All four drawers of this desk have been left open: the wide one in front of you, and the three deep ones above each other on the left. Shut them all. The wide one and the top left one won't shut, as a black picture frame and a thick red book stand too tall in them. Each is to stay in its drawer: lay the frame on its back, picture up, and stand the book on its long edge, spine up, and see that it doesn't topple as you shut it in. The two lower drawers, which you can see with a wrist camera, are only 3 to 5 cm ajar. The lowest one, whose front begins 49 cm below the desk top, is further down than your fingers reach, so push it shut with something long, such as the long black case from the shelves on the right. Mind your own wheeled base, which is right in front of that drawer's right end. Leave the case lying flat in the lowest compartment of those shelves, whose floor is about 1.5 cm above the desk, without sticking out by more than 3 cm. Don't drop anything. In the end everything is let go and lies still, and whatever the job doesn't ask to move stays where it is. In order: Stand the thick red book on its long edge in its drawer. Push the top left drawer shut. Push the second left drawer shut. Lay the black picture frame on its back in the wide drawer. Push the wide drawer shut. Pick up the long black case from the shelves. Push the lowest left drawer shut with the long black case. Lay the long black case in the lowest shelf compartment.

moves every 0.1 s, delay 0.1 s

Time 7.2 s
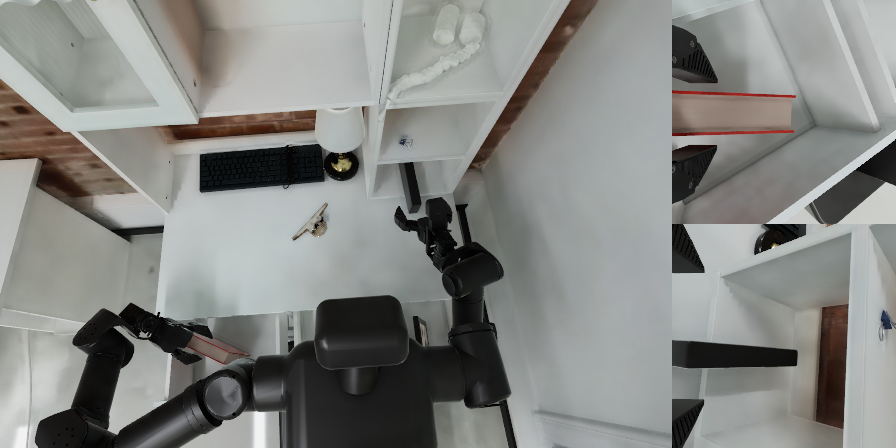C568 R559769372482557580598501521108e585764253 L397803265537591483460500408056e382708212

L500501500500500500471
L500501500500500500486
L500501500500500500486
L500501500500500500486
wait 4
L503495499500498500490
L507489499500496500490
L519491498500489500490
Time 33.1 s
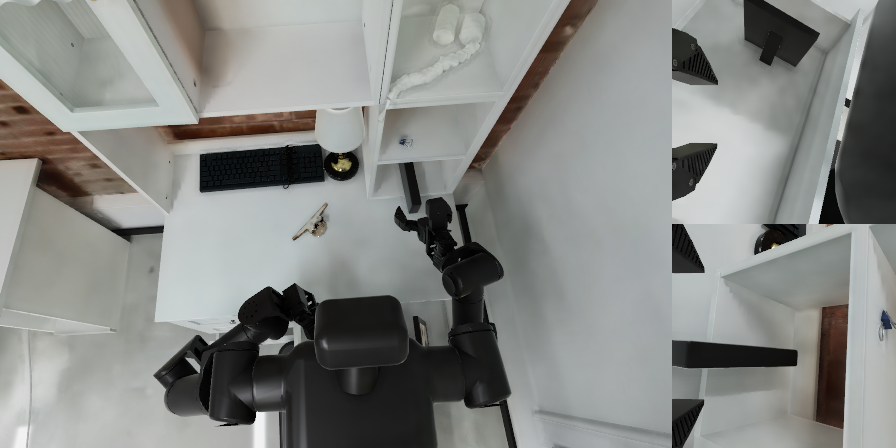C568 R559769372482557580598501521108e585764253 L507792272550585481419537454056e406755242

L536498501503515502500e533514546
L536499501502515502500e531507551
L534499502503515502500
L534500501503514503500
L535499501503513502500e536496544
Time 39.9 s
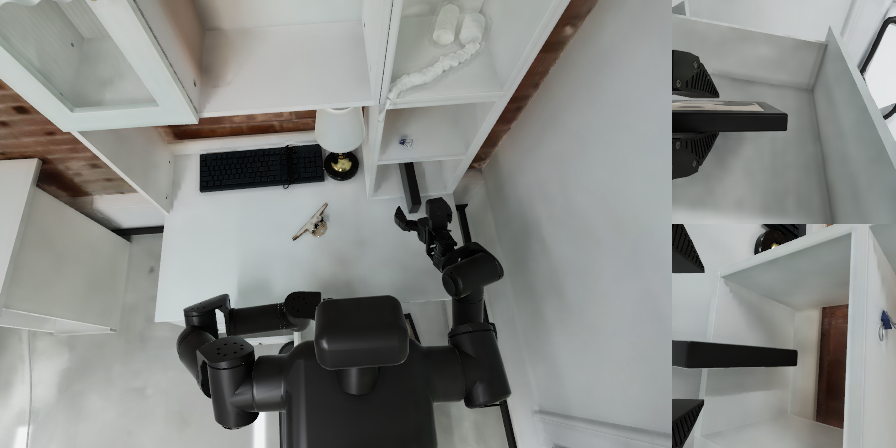C568 R559769372482557580598501521108e585764253 L540815273576564489436574482035e411752271

L491516497500500500518
L490517497500500500511
L493516498500500500511
L494514498499500500507
L496511499500500500505
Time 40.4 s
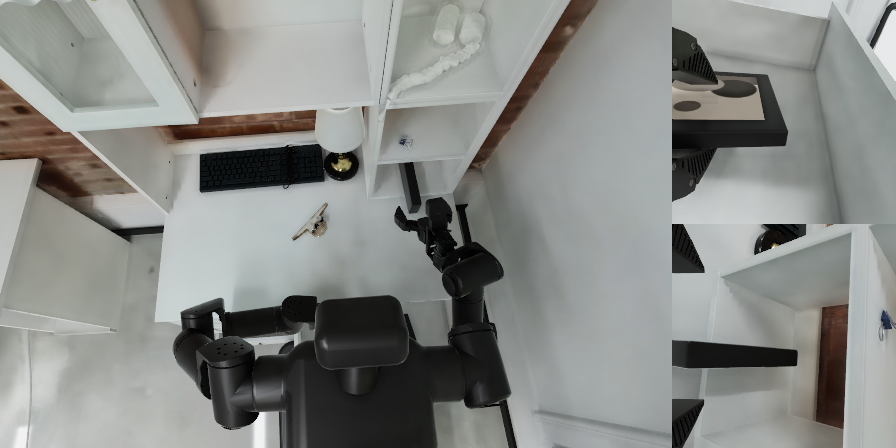C568 R559769372482557580598501521108e585764253 L535823272576564490435574481058e409751269

L498506500
L499504499
L499504500
L498506500
L498506500
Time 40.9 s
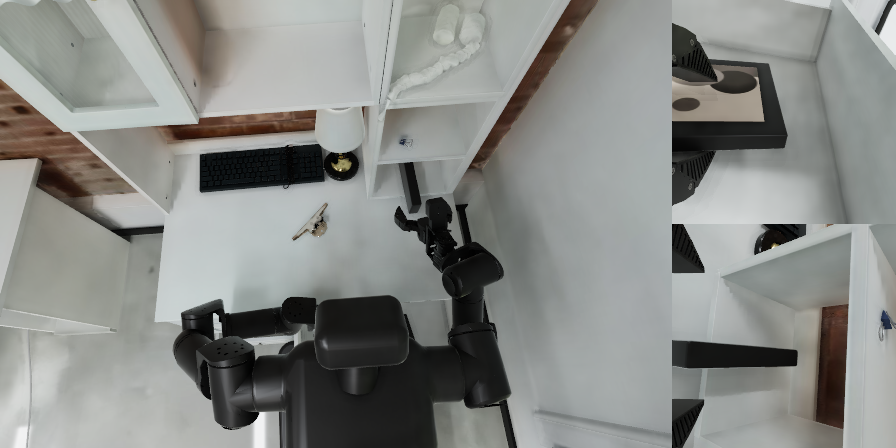C568 R559769372482557580598501521108e585764253 L534827271576564490435574482061e409752268

L498506500
L499505499
L500502500
hold
L502498500
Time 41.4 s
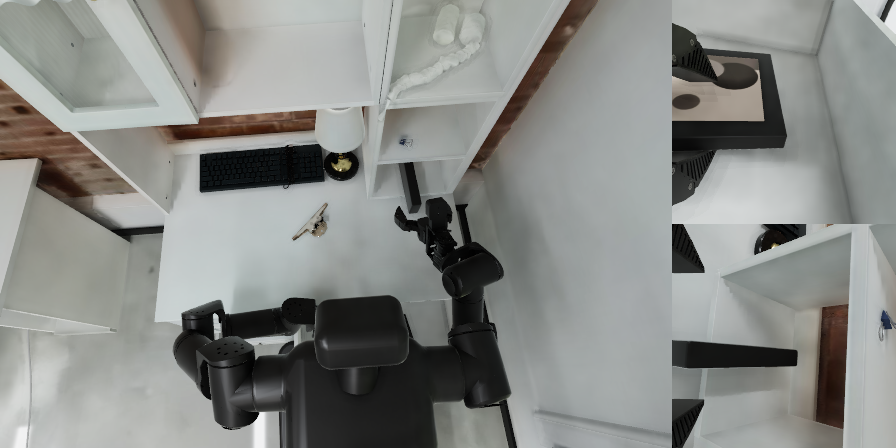C568 R559769372482557580598501521108e585764253 L533829271576564490435574482061e409752268

L502498500
L502498500
L502498501
L502498501
L501499501
L501499501
L501499501
L501499501
L501499501
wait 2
L493499498
L484499496
L479499494
L479499493
L476482491
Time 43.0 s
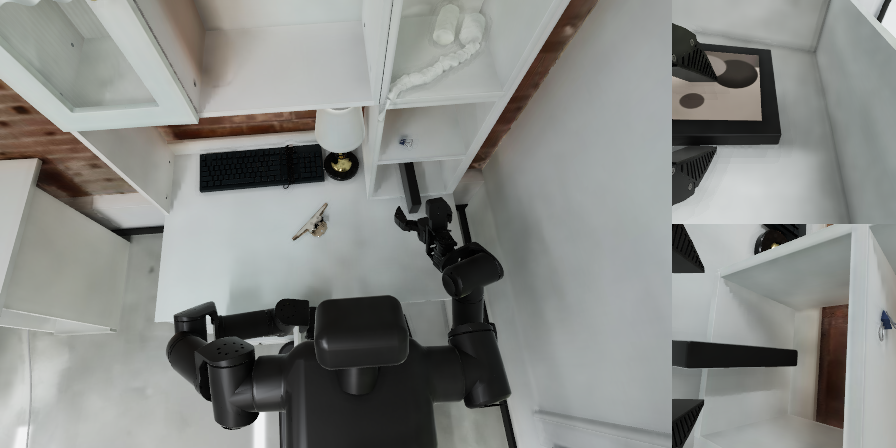C568 R559769372482557580598501521108e585764253 L527829270576564490436574482061e404748266

L471467490
L469455490
L469452492
L470458492497496500500
L473466492495493500500
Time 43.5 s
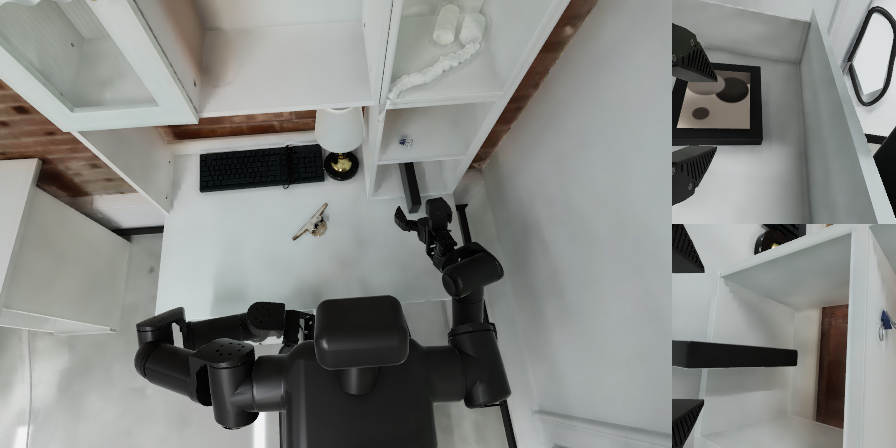C568 R559769372482557580598501521108e585764253 L512811265576564490436574480061e390735259

L475478493492489500500
L477485492489485500500
L476490492488484501500
L476490490488484502500
L477490490488484502500
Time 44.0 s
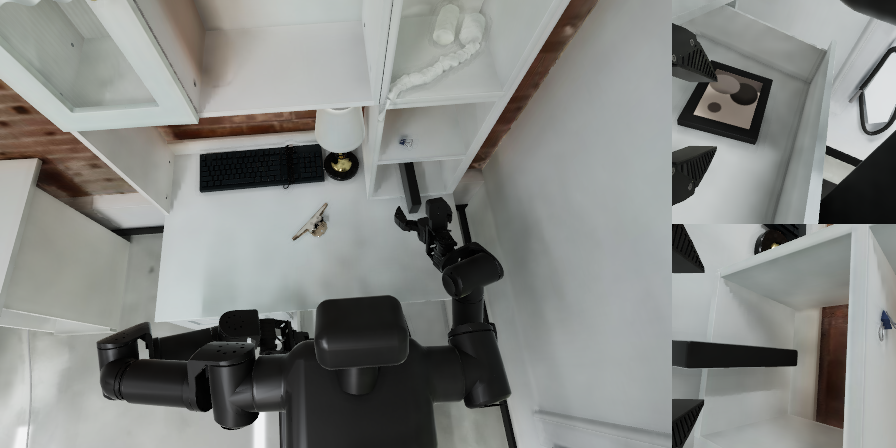C568 R559769372482557580598501521108e585764253 L499802262578563497443568454061e379719249

L477490490487484501500
L486495493492491500500
L487497494494492501500
L486494494493490501500
L484495493492490501500
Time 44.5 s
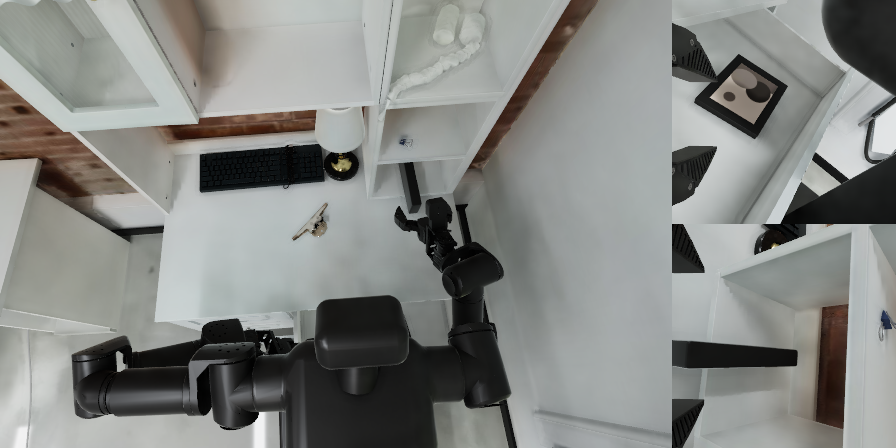C568 R559769372482557580598501521108e585764253 L491798259577564504455558432061e376706241

L492497496495495500500
L493498496496496501500
L493497496496495501500
L492497496496495501500
L493498497496496500500
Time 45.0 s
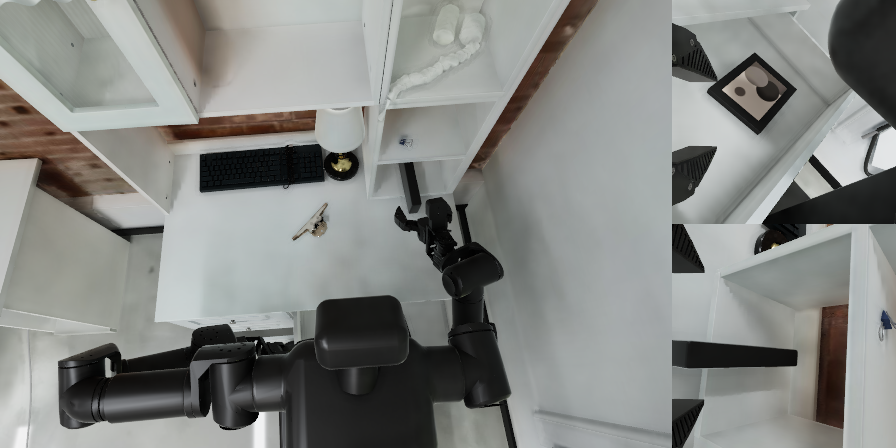C568 R559769372482557580598501521108e585764253 L486796257576565506462552423061e375699238

L493498497497496500500
L493499496497496501500
L493498496496496501500
L497498498498497500500
L499500498
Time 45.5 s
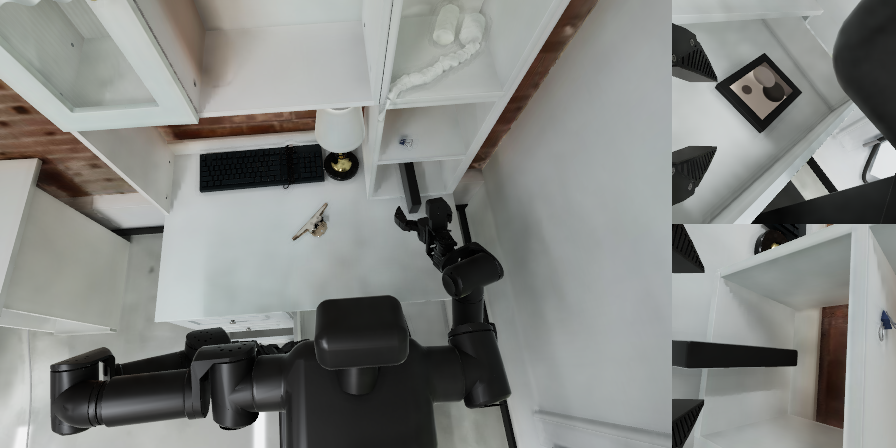C568 R559769372482557580598501521108e585764253 L483795257575565508468547418061e375695236

L500500498
hold
hold
hold
L497501485501495501488
L494502471503491501488
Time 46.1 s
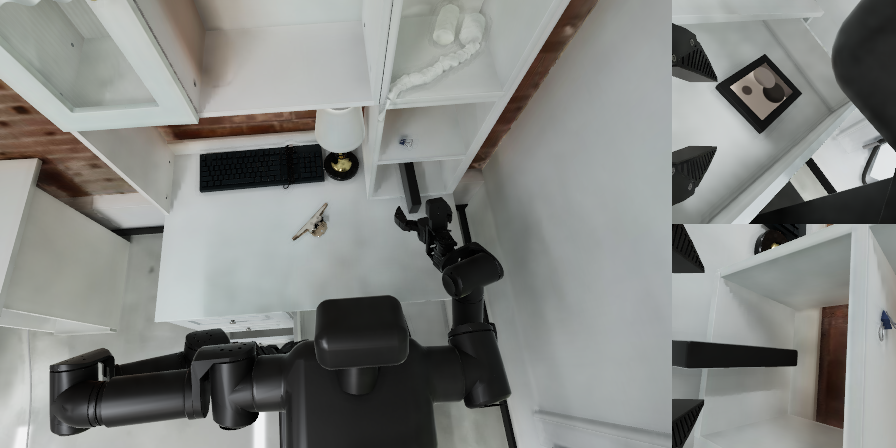C568 R559769372482557580598501521108e585764253 L483795256575565511470548418061e375694236

L493501458502489500479
L494501459502488500485
L494502458501488500479
L494501458501488500485
L493503457502489500478
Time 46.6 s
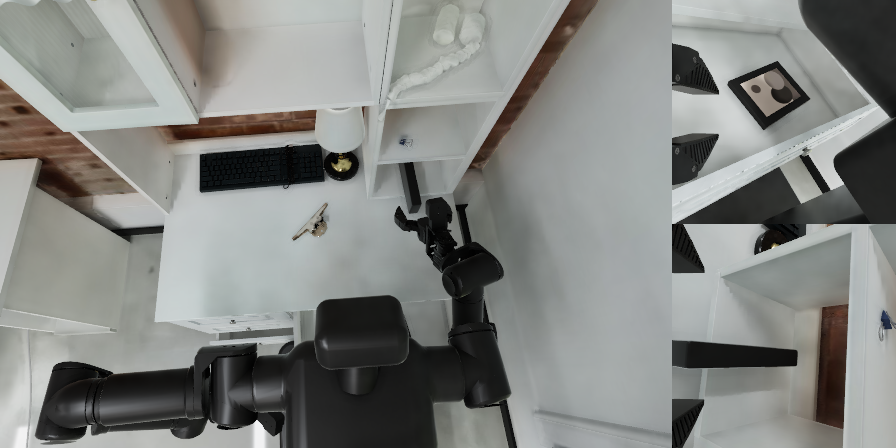C568 R559769372482557580598501521108e585764253 L480795240571563531486556418035e375691233

L493503457502489500484
L493505458502490501482
L493506461502491501489
L494512469501493500491
L494519476501495500500
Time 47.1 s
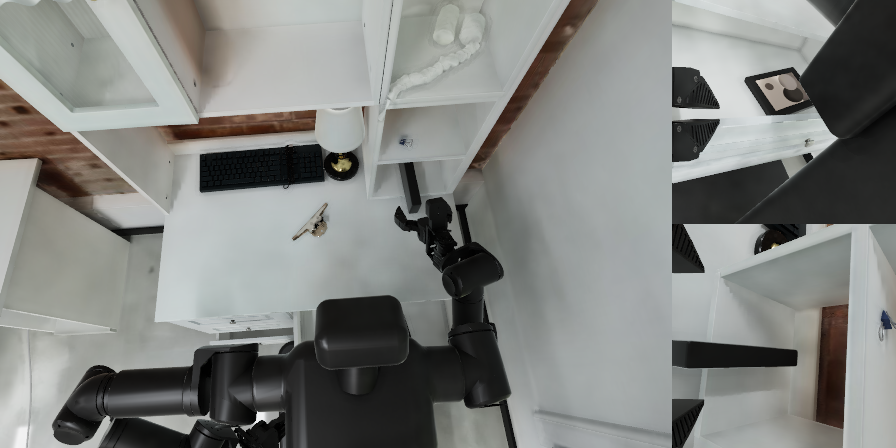C568 R559769372482557580598501521108e585764253 L476797223563560548502561421009e376704231

L495527488502497500494
L495532494
L495535501502500501500
L495536504503501501500
L497528509e505513497
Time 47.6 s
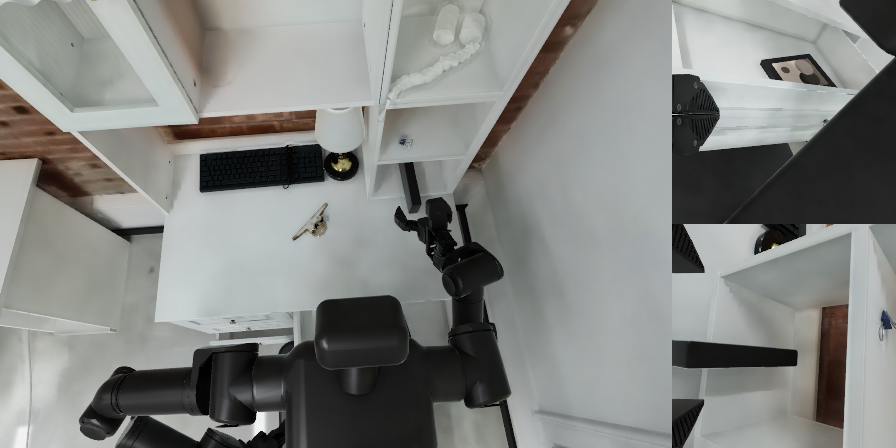C568 R559769372482557580598501521108e585764253 L473811219561560552506562422000e379718231

L496520514e502504498
L496510520
L497505524
L497501532
L497500539
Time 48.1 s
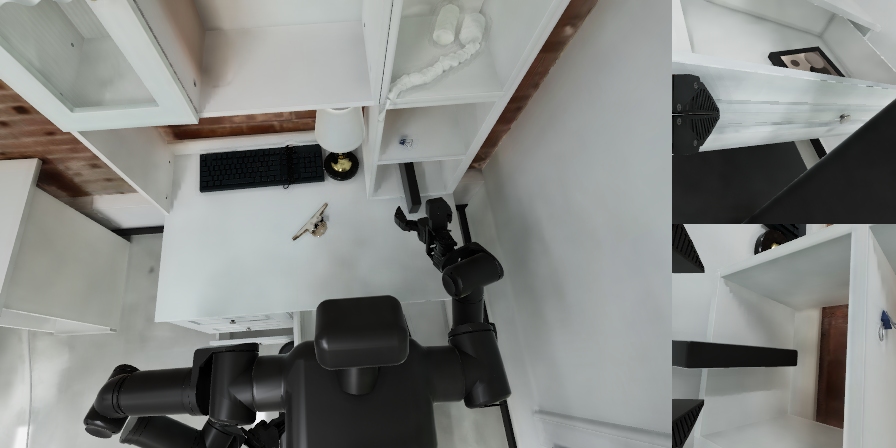C568 R559769372482557580598501521108e585764253 L472818225561560551504562421000e380719232

L497500545504499500500
L497500545503499500500
L497500544
L497499544
L497499545
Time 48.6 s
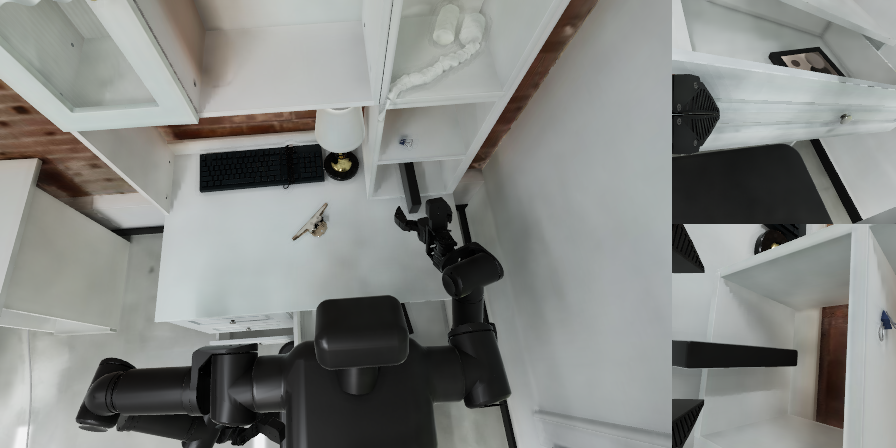C568 R559769372482557580598501521108e585764253 L471819243561560551505562422000e378714235

L497499545
L497498544
L496498544
L496498544
L496498545
